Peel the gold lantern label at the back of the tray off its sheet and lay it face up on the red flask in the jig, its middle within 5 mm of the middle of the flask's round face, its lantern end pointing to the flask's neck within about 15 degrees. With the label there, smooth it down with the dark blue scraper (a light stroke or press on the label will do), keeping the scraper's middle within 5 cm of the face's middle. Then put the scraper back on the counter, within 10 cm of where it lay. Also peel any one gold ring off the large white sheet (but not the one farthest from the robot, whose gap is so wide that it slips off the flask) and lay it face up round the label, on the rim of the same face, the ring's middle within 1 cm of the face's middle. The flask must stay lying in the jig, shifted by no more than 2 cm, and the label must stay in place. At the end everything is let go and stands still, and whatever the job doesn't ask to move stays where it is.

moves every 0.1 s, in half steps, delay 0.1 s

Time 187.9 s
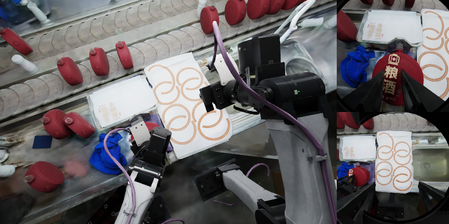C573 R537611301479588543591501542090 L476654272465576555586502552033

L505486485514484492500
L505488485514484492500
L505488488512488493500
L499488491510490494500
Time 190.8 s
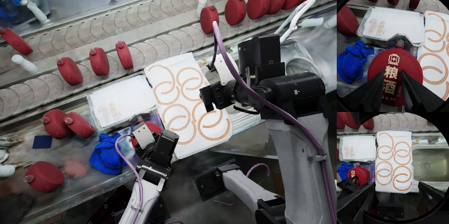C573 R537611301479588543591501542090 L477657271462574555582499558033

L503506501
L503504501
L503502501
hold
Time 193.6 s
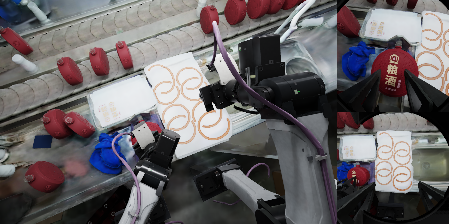C573 R537611301479588543591501542090 L478652270463575554583500556049

hold
hold
hold
R498510501499498498500 L473494497503494501500
R497518502496496498500 L448488493503488501500
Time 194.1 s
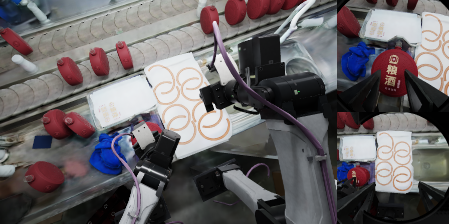C573 R537611301479588543591501542090 L478652270463575554583500556049

R496528505495496496494 L424484488504484500508
R494532510495494496494 L413488485500484500508
R493534511497494495500 L413496481497486499505
R493524511500494496500 L445510485493496500500
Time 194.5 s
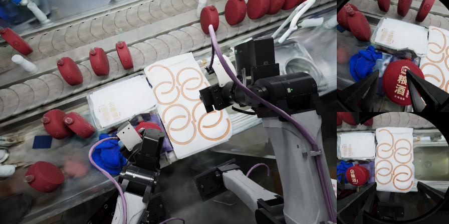C573 R537616301480590539590502543084 L464645269456572553573495568056

R493524511500494496495 L450512485492498498506
R494524513500492496495 L445510485494498497505
R491532512497492495500 L427504485497492495500
R492526509497492495500 L448504490
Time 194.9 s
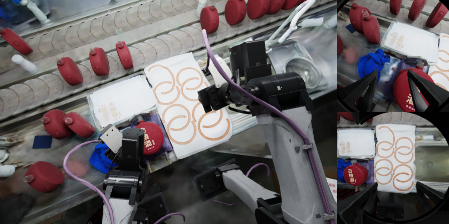C573 R536619302480591537589502545080 L452644266451573549567495574061

R492526509497492495495 L454504496498498497506
R493526511499492494495 L449500499500498496506
R493534511496492493500 L427494498501492495500
R493526508499494494500 L447492505504496495500
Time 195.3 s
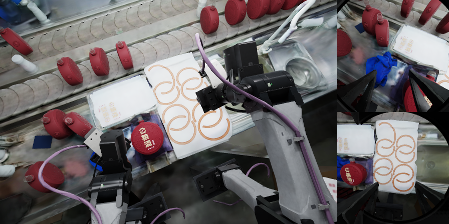C573 R535623303480592534588501548076 L441644263448574543560496580067

R493526508499494494500 L450486513507498496505
R493526508499492494500 L443486517507498496505
R494532510497492495500 L423484514507492496500
R496528509497494495500 L443486517506498499500
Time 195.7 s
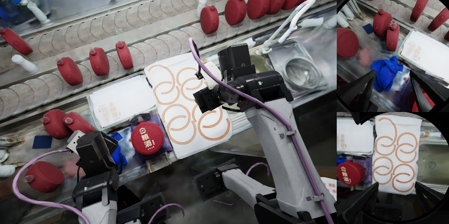C573 R534627303481593532587500550076 L431642261446574539553494585071

R493528508497494495492 L445488520508500498500
R493528508497492495492 L436488521508498498500
R492534509496490493495 L416486518510492497500
R494528506497492495500 L439488522509496499500
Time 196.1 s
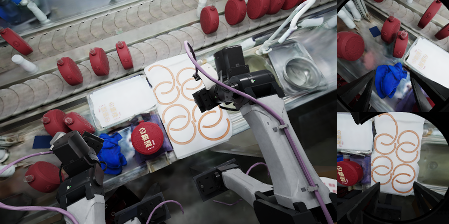C573 R533631304482594529586500552068 L420641260444575535546492589071

R494528506497492495495 L441490525509498499500
R494528506497492495500 L432492526509496499500
R492534507496492493500 L412492523511490498500
R492530507496494493500 L432492523510494501500
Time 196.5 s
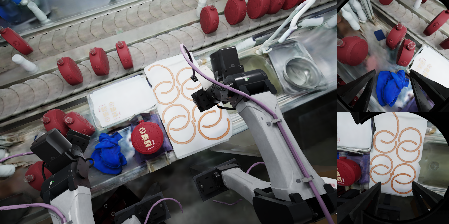C573 R533635305483595527584500554064 L409640261442575532538490592071

R494530506496494493500 L435492524510496501500
R495530507497492495500 L429494525510494501500
R494536506496492493500 L407494523509488499500
R494530506496492493500 L430498522509492499500
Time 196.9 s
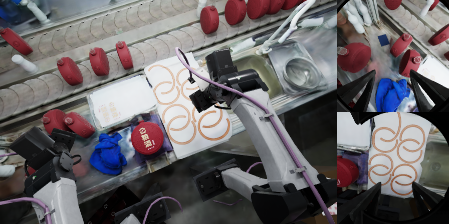C573 R532640306484596525583499556064 L398639262440575529531489594071

R494530506496492493492 L431498521509492499500
R494530506497492495492 L426498520511492498500
R494536506494492494495 L408498521511486498500
R495530503494494494500 L431504517509490499500
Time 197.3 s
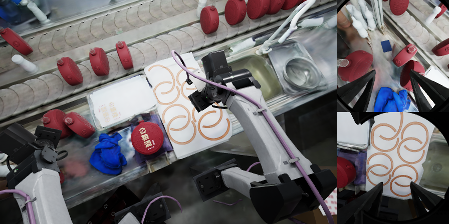C573 R531644306485596522581499558056 L386638263438574525524487596071

R493532504494492494495 L433506516508490498500
R493534504494492494495 L427506514510488497500
R495538503494492494500 L411502514510486497500
R493542504493490492495 L409514511509482495500
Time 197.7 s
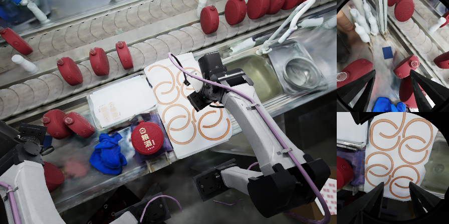C573 R530648307486597520580499560052 L374637265436573523516484597071

R493544504493490492500 L414524510508482493500
R493540504493490492500 L427528510506484494500
R493542504493490492500 L429540509502486492500
R493544504492490491500 L426550508499488491500
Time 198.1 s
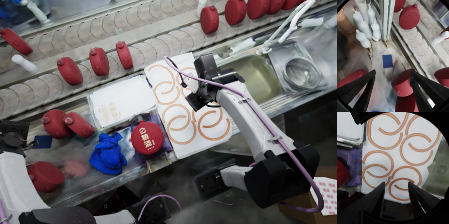C573 R529653308488598516578499563048 L362639267435573519508481598071

R494538501493490492500 L437546506499490491500
R494542501493490492492 L440562504496492489500
R494544501493490492492 L445572504492494486500
R494540501493492492495 L450566506493496488500
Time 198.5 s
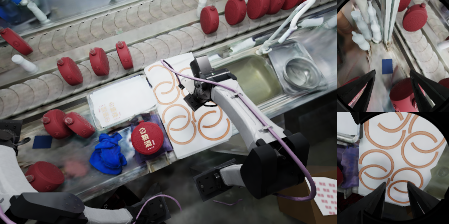C573 R528659309490599513576499565040 L352644269436576516503482598071

R494544501492490491495 L455580505491498484500
R496544500492490491495 L458590503490498483500
R496538500493490492500 L463578503492498486500
R496542500492490493495 L472592500490500483500
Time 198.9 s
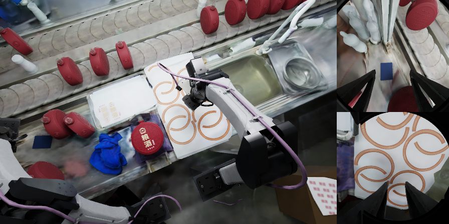C573 R527665311492599510573499568036 L344653272440579512500485599071

R496544500491490492500 L479602496489500481500
R495540499492492493500 L480588498491500484500
R493542500491490492500 L491598492489500481500
R494538501493490492500 L502598487488500479500
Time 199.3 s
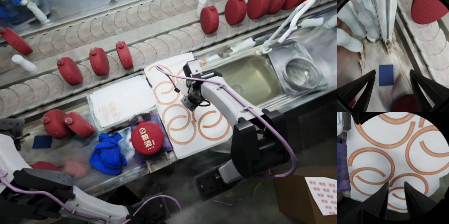C573 R526670311494600506571500570032 L341663272445583508499490599071

R495534503493490492500 L503586489489500481500
R496528505494492494493 L504582486490500483500
R496522505496492493493 L505576488491500484500
R494518506497492495500 L505570488492500486500
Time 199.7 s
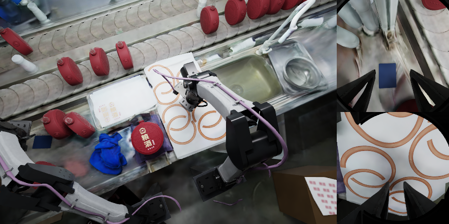C573 R526676311497600502569501572025 L342672272451587504498494600071

R494514506497492495500 L503562489495500487500
R494510506498494497500 L503558489495500487500
R494510506498494497500 L503554489496500489500
R496510505498494497500 L503554489496500489500
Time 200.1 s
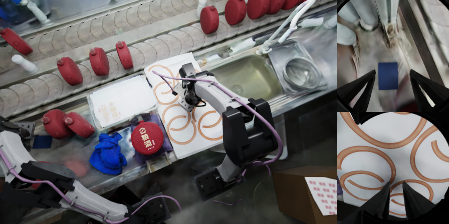C573 R525678311497600502568501573025 L342676272453588502498496600071

R496510505498494497500 L505556488496500489500
R498506504498496497500 L503550489497500490500
R497506502498496497500 L503550489497500490500
R495506503498496497500 L503548489497500490500
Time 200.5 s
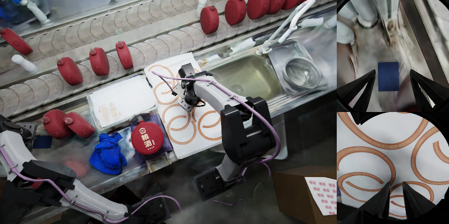C573 R525679312498600501568501574025 L343678271455589501498497600071

R497506502497496495500 L501546490497500490500
R497504502498496497500 L501544490497500490500
L503540489498500492500
L503538489498500492500
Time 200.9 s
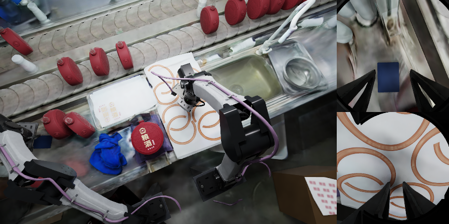C573 R524680312498600501567500574025 L342679271456590501498498600071

L503538489498500492500
L503538489498500492500
L503536489498502492500
R502502496 L503526494
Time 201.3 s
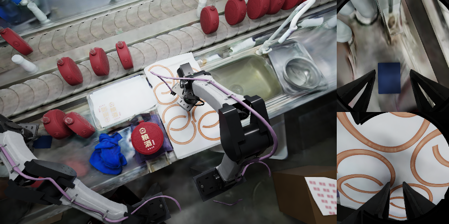C573 R524680313499600502566500575025 L343683270458591499497499600071

R502500496 L503510501
R502500496 L503502505
L503500505
L503500505
